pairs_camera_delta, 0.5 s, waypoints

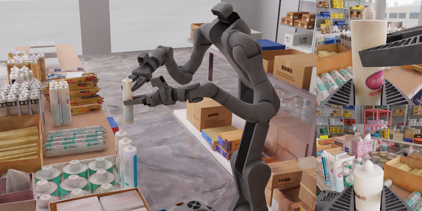R -142 -84 1802, -44 54 -72, -89 -16 42, 46. L -140 -22 1816, -89 12 44, 39 -32 87, 46. Base. Camera 825, 0 -94 -34

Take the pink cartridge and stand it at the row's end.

R: position x=+0 y=-4 z=-2 rotation rx=-0.3 ry=-0.1 rz=+0.3 grip=+20 | L: position x=+1 y=+3 z=+1 rotation rx=+0.1 ry=+0.1 rz=-0.4 grip=-12 | base forward=+0 left=+0 turn_left=+0.0
